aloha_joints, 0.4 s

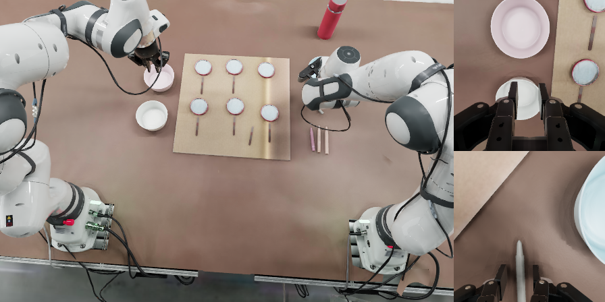R joints 40 24 -13 -135 21 161 -35, 471 -309 13, 5 4 -100, 70 -72 1, 33. L joints -82 3 54 -130 -2 131 -27, 465 289 201, 0 0 -100, 1 -100 0, 24. Camera -150 0 1206, 31 2 -95, 7 -100 1
[-1.428, 0.051, 0.943, -2.263, -0.041, 2.291, -0.476, 0.27, 0.693, 0.415, -0.224, -2.358, 0.364, 2.814, -0.617, 0.38]

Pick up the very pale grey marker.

[-1.472, 0.108, 0.876, -2.258, -0.105, 2.328, -0.523, 0.28, 0.693, 0.410, -0.225, -2.361, 0.363, 2.811, -0.618, 0.00]
